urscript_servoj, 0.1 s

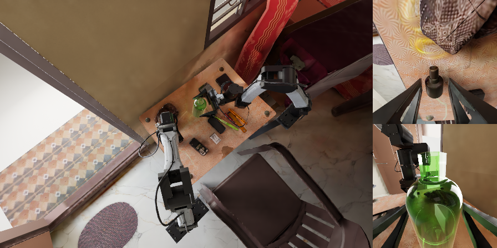R joints 39 135 54 82 -28 2, 360 -6 96, 39 92 3, 92 -39 -1, 98. L joints -31 119 82 -54 0 -22, 323 210 23, -1 1 -100, -15 -99 -1, 51. Camera 161 262 958, 19 -18 -96, -67 -74 0
servoj([0.6842, 2.3497, 0.9449, 1.4347, -0.4872, 0.0284]) # right
rq_move(0) # right
servoj([-0.5334, 2.0697, 1.4283, -0.9471, 0.0007, -0.3797]) # left
rq_move(123) # left

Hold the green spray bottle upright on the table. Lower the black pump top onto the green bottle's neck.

servoj([0.6777, 2.3407, 0.9250, 1.4431, -0.4939, 0.0210]) # right
rq_move(26) # right
servoj([-0.5334, 2.0713, 1.3996, -0.9157, -0.0022, -0.3746]) # left
rq_move(127) # left
